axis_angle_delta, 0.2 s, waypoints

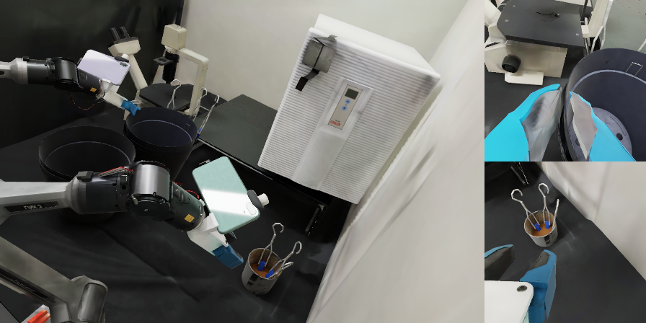R 214 -459 237, 58 -45 -68, -62 -78 -2, 41. L 545 77 216, 85 -10 -51, -1 -98 17, 2. Camera -262 -538 775, 81 21 -55, 42 -86 28

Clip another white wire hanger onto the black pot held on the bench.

right position: 0.0 0.0 0.0; gripper: 4.2
left position: -0.3 0.0 -0.5; rotation: -0.09 -0.98 -0.18 0.6; gripper: 0.0
